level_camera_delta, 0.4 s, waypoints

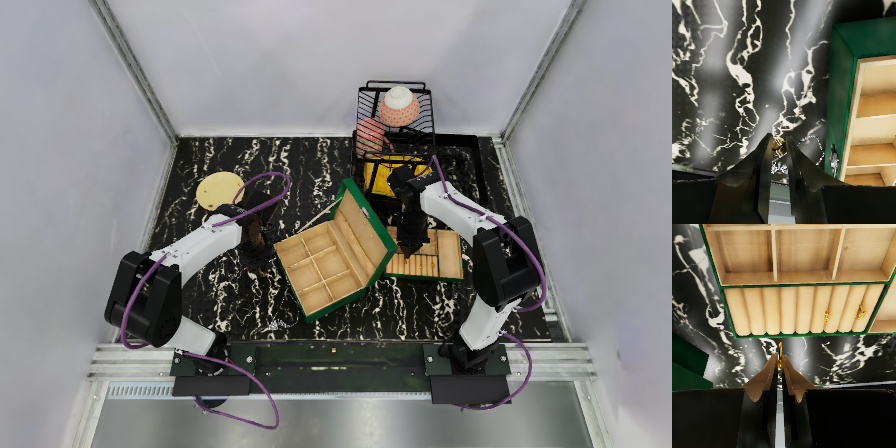R 177 870 424, 2 100 3, 100 -1 -10, 4. L -205 888 387, -5 99 15, 94 0 34, 11. Camera 955, -1 86 51, 100 1 0

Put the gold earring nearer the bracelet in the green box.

R499492502503500501496 L501495502502501500493
